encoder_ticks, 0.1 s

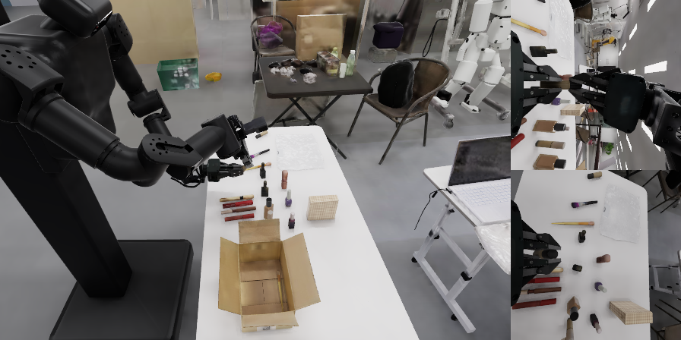R joints -58 -12 79 -78 -115 29 -60, 470 85 160, 36 21 -91, 21 -97 -14, 16. L joints -11 19 -63 -64 18 -38 53, 435 85 122, 100 0 0, 0 -100 0, 12. Camera 492 -793 860, 0 77 -64, 100 -1 0
1389,1906,2943,1159,742,2378,1366,16,1923,2264,1330,1319,2256,1617,2648,12

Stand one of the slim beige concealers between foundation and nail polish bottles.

1388,1905,2946,1158,743,2382,1371,0,1922,2266,1327,1320,2257,1615,2649,32
